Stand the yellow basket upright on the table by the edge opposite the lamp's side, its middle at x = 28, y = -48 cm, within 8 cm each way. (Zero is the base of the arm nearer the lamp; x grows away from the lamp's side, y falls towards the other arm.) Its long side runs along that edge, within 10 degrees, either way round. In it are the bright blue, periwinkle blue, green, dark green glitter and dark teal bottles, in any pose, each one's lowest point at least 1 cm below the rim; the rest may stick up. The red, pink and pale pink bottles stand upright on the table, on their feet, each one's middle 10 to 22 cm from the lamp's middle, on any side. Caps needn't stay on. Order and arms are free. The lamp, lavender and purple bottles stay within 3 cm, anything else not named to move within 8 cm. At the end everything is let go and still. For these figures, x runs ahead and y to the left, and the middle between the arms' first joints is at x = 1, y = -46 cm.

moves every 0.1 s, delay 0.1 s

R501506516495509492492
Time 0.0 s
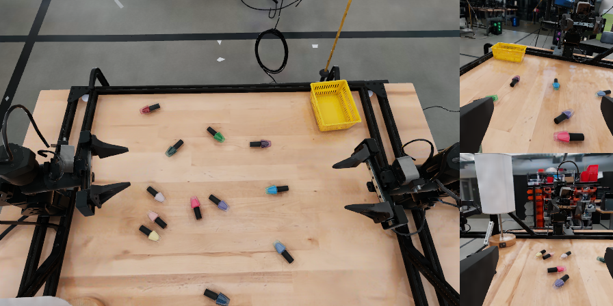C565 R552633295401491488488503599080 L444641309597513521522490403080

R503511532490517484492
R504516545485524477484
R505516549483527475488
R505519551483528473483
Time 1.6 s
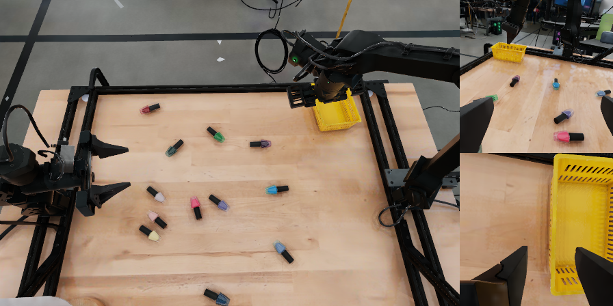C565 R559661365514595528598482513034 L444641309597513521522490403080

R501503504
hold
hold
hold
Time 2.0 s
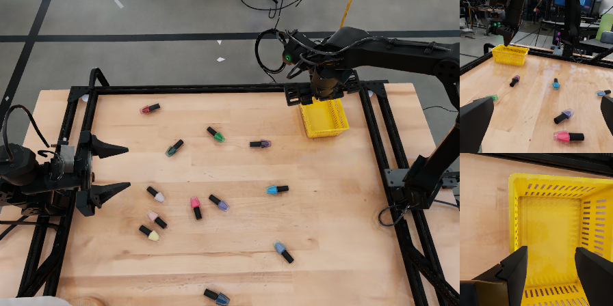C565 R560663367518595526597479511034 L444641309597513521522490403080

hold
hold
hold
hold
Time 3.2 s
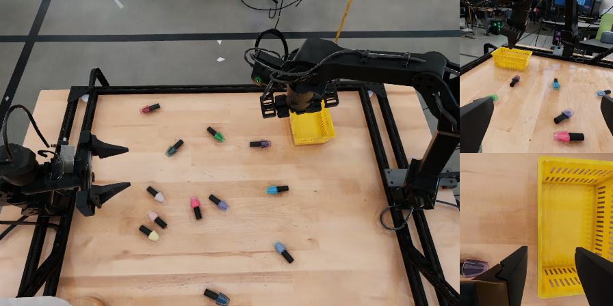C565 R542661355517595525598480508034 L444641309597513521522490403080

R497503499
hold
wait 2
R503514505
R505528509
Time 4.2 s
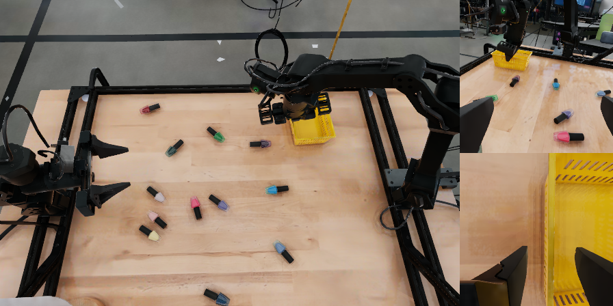C565 R543673358517595525598480508034 L444641309597513521522490403080

R501507503500500500466
R502506501500500500466
R501503500500500500479
hold
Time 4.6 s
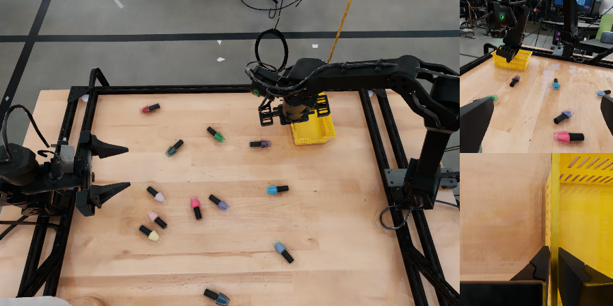C565 R544676359518595526598480507003 L444641309597513521522490403080

hold
hold
R498485500500496500498
R496470500500492500498
R484471500501477500498
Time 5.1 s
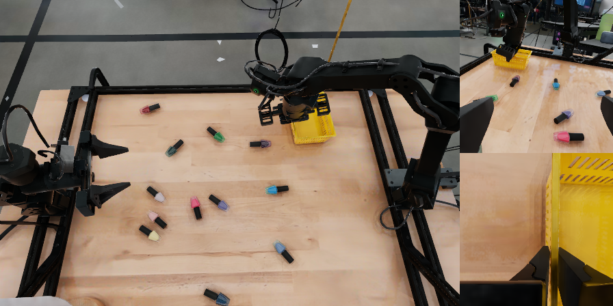C565 R543673359517595526597480510003 L444641309597513521522490403080

R474480498501463500498
R469491497501455499498
R469496498501456499498
R470499498502457499498
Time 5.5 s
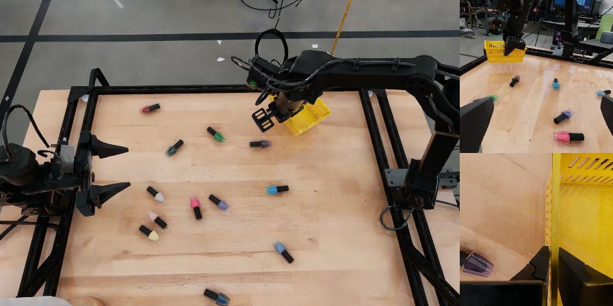C565 R534666358502595531580479556003 L444641309597513521522490403080

R470500498502457500498
R470500498502456500498
R470499498502456499498
R474503498502463499498
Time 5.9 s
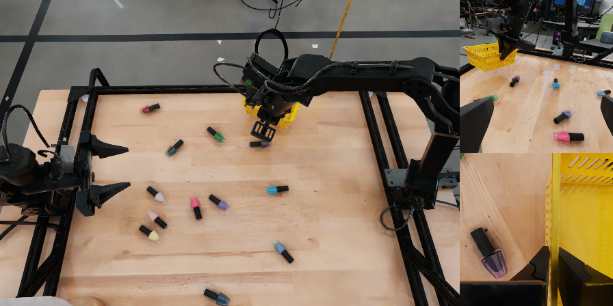C565 R522666357483595528534479592003 L444641309597513521522490403080

R479507498501469499498
R487505498500484500498
R495500500500495501498
hold
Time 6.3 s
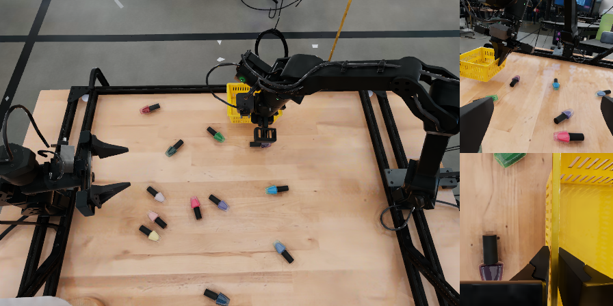C565 R515669356475595520500479598003 L444641309597513521522490403080

hold
hold
hold
R500510500
R500519500
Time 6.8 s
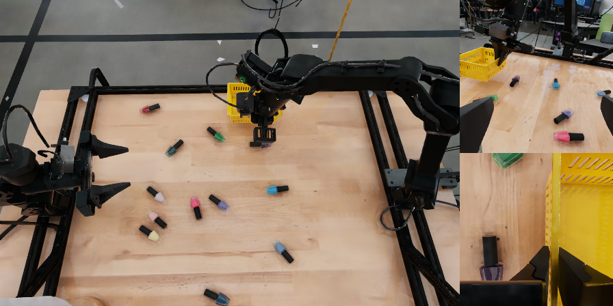C565 R515669356474594521501479598003 L444641309597513521522490403080

R498518499
R499514500
R499509500500500500532
R499505500500500500532
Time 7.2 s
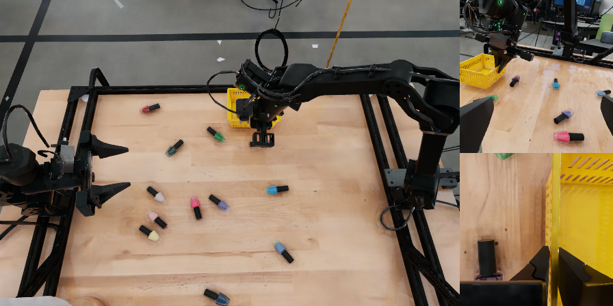C565 R515675356474594521501479598006 L444641309597513521522490403080

R500502500500500500524
R500500500501499500506
R504485495
R509470490
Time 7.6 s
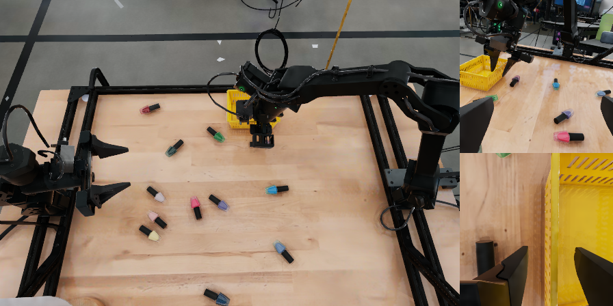C565 R515675356474594521501479598033 L444641309597513521522490403080

R517461476498499500500
R522459464496498501500
R526476449493496501500
R526492442492495501500
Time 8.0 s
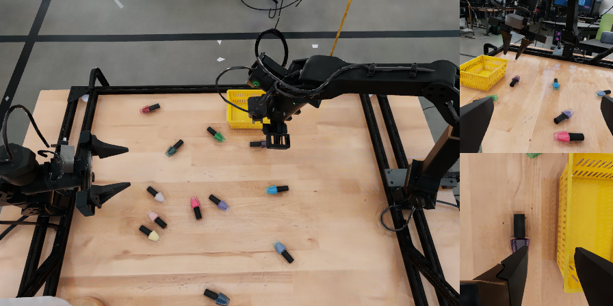C565 R522661346473595517498482598034 L444641309597513521522490403080

R525502438491495500500
R525503439490495500500
R522510441491495499500
R519518444492495499500
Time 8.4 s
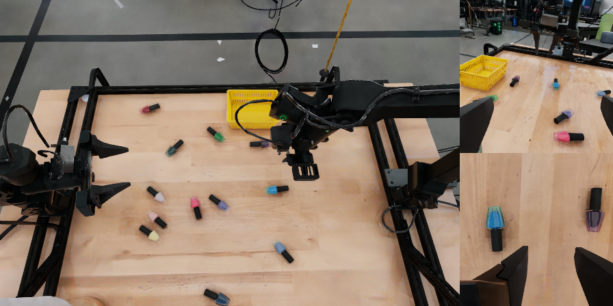C565 R533660321473596503491494599034 L444641309597513521522490403080

R508522465495497500500
R499525484
R496515496
R499505498
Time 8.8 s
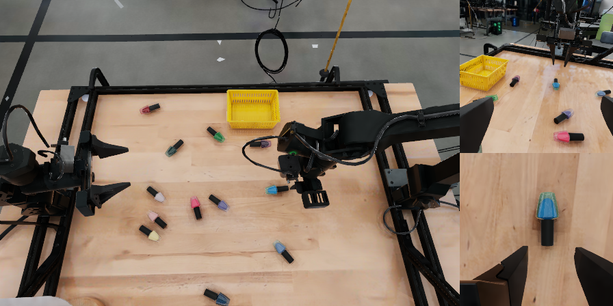C565 R537669309473596497487500599034 L444641309597513521522490403080

hold
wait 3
R497515501500501499500
R494529501
R493530501
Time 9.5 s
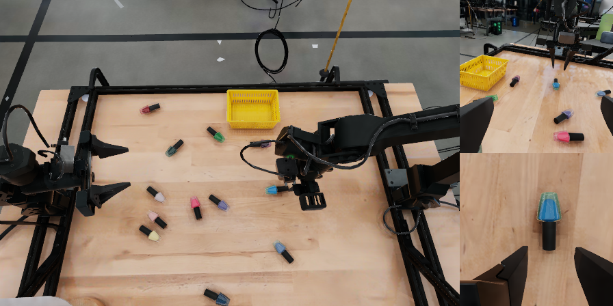C565 R536673309474596497488500599034 L444641309597513521522490403080

R494526500
R494518499
R497514499
R498508500500500500466
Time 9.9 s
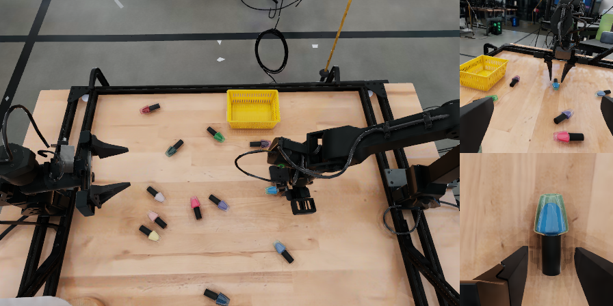C565 R534682309474597497488500599034 L444641309597513520522490403080

R499505499500500500466
R499502500500500500479
R500502500500500499485
R501501500500500499485
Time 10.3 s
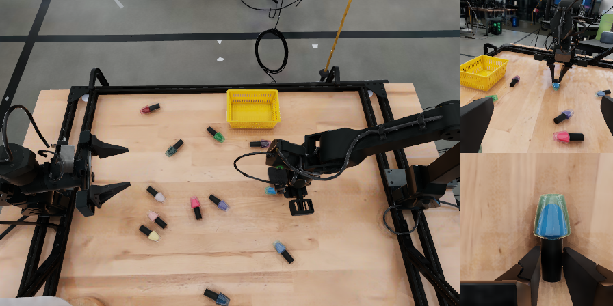C565 R533684309474596497488500599015 L444641309597513520522490403080

R500500500500500500485
R501485500
R502470501
R495458518500505500490
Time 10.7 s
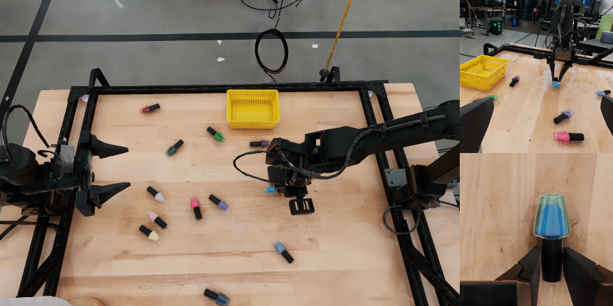C565 R533680309474597497488500599015 L444641309597513520522490403080

R490455534500510500490
R486468549500515500490
R483484556500517500490
R482495562500518500490
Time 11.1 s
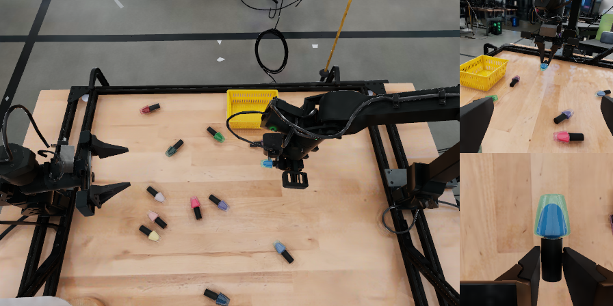C565 R528666324474597501504500600015 L444641309597513520522490403080

R481496561500518501490
R481498561500518501490
R481498562500518500490
R482498560500517500490
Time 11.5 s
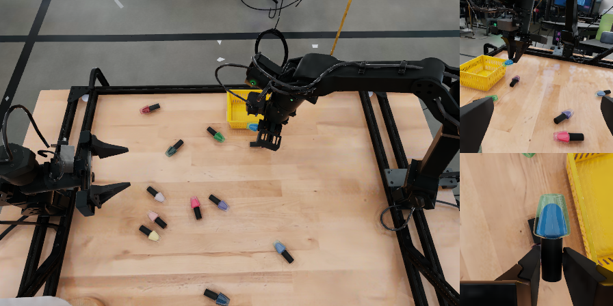C565 R520665348475597507529500596015 L444641309597513520522490403080

R482498557500517501490
R486498544500513501490
R490498532501510500490
R494500514500505500490
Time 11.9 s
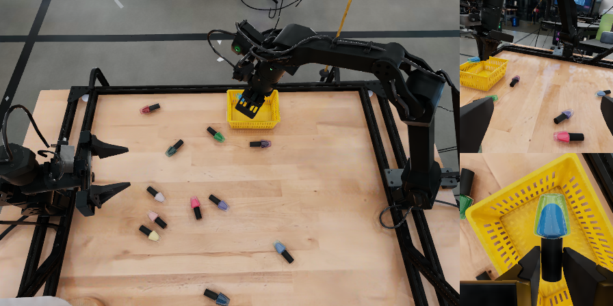C565 R513665369477596513549500587015 L444641309597513521522490403080

R498500504
hold
hold
hold
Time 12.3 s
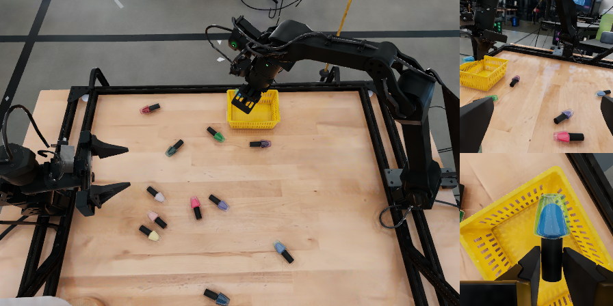C565 R512665371477596514551500586015 L444641309597513521522490403080

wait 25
R501514499
R501527500500501500490
R501535499
R500532500
R499523500
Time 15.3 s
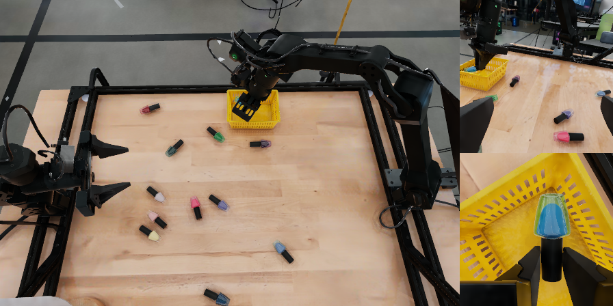C565 R512675371477596513551500586015 L444641309597513520522490403079

R499516501
R500509501500500499514
R500506500500500499514
R499502499500500500512
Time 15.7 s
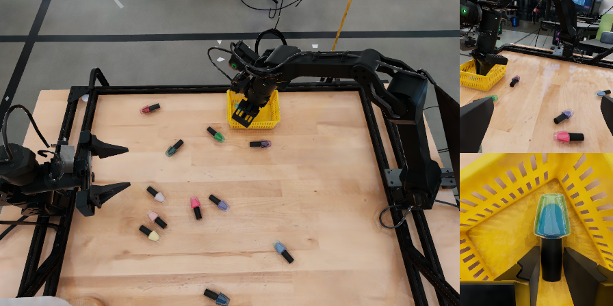C565 R512681371478597513551500586021 L444641309597513520522490403079

hold
R502485498
R501466496
R505457477499503500500
